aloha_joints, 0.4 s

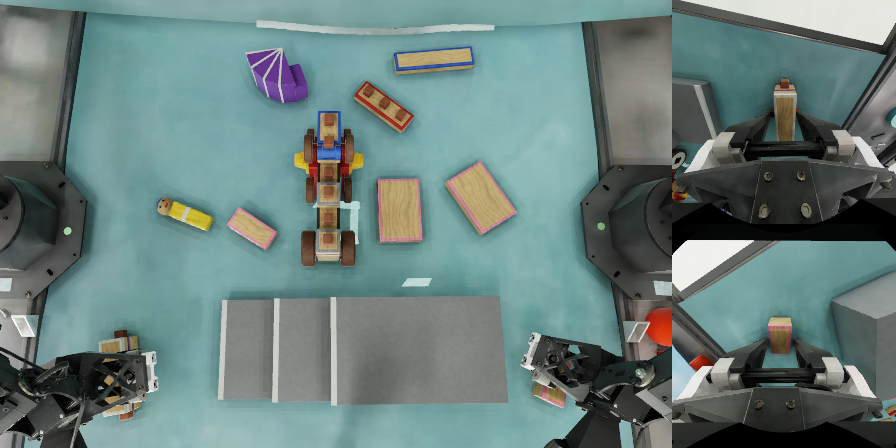R joints 52 -1 50 0 41 -13, -196 -311 15, -1 0 -100, 43 90 0, 45. L joints -49 -3 45 1 47 31, -200 289 37, 0 0 -100, -17 99 0, 47. Camera -131 8 668, 21 -1 -98, 0 -100 1
[-0.855, -0.051, 0.788, 0.010, 0.824, 0.533, 0.70, 0.908, -0.026, 0.878, 0.005, 0.712, -0.234, 0.68]

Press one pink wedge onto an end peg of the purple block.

[-0.860, -0.042, 0.788, 0.008, 0.822, 0.531, 0.64, 0.903, -0.026, 0.884, 0.004, 0.716, -0.238, 0.63]
